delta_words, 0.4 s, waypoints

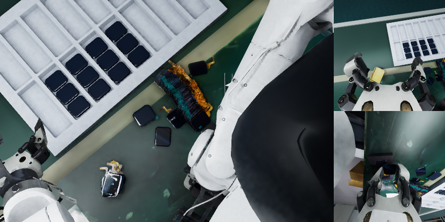R 78 1012 55, -6 99 -12, -87 0 49, 34. L -295 849 125, -45 56 69, 84 1 54, 120. Camera 1068, 0 98 21, 100 0 0

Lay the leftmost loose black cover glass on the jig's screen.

R right 13 down 3 near 8 ccw 2 close 6
